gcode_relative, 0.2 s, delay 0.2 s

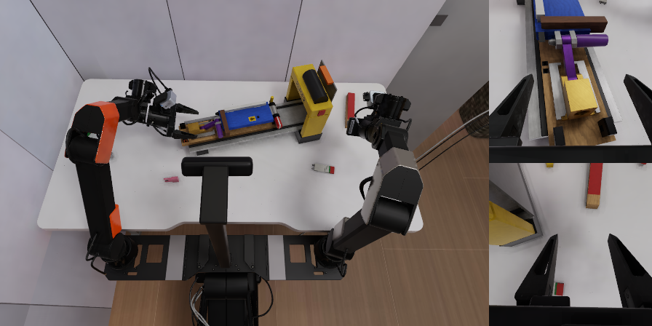R 344 -407 149, 68 -5 -73, -11 -99 -3, 52. L 369 104 107, 0 -94 -34, -99 -5 13, 96. Camera -178 -37 896, 46 -2 -89, -1 -100 2

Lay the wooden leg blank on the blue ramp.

T1 G91 G1 X11.0 Y-3.8 Z-10.1 A-0.1 B0.0 C-0.5 S52.3
T2 G91 G1 X0.0 Y0.0 Z0.0 A0.0 B0.0 C0.0 S96.8
